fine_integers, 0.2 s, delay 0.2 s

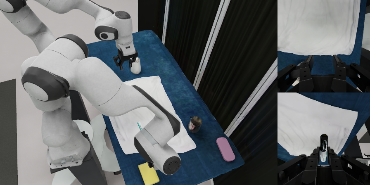R 342 -370 137, 0 71 -71, -100 0 0, 16. L 384 42 212, -1 0 -100, -100 0 1, 43. Camera 160 -769 1055, 21 57 -79, 94 -35 0
34212,-36970,13692,-17628,17550,7281,1558,38436,4180,21200,22208,-22176,-71,4290

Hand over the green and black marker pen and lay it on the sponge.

33315,-43234,13647,-17647,17516,7335,19,38452,4179,21183,22217,-22168,-69,4235
